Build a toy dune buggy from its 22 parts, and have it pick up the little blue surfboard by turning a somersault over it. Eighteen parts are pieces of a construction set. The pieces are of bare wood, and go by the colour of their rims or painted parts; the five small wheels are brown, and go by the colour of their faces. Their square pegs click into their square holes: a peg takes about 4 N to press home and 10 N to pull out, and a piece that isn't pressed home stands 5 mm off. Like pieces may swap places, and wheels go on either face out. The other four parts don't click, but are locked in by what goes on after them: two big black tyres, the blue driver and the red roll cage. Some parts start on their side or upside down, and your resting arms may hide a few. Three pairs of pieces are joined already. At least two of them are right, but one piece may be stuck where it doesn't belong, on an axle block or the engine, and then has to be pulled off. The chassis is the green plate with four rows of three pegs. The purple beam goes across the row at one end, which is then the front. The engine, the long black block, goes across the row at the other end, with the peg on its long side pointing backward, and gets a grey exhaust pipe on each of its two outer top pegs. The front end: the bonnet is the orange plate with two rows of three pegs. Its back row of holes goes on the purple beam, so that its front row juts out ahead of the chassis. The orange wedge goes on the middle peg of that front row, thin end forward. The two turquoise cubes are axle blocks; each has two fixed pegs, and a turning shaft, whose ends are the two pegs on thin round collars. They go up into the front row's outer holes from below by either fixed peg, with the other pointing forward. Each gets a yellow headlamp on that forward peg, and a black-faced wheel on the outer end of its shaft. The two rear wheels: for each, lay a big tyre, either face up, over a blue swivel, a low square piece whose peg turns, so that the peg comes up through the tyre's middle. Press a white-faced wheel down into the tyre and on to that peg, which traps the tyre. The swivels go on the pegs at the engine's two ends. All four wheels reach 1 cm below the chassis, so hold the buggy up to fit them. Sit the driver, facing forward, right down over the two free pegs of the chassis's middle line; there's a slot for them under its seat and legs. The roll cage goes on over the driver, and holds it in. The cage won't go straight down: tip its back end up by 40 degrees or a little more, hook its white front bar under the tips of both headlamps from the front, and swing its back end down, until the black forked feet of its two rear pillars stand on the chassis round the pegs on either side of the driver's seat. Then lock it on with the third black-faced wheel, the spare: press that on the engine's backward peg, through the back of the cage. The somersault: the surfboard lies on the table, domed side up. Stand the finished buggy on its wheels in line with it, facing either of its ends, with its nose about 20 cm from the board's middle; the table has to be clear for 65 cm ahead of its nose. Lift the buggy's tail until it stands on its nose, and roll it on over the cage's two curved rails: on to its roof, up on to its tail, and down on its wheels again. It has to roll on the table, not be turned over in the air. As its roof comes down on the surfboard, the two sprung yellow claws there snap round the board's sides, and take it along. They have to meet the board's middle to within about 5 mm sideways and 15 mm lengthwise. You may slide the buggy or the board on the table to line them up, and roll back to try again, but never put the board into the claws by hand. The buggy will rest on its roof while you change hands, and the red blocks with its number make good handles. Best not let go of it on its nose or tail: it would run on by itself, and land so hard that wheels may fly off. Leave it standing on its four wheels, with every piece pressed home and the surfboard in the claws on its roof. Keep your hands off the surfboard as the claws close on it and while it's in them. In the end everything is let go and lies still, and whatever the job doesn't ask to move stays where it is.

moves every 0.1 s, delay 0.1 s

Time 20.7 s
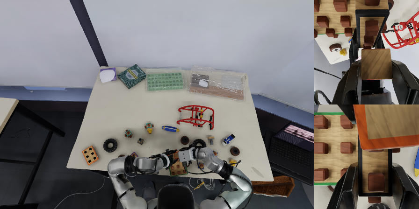C562 R534727295444581517486471595031e591687256 L528712290564565540478466591031e458686271

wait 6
R505510502 L494492497498497500490
R510519505 L488483494496494499490
R525506497 L472501501492490498490
R537486488 L461525509489486497490
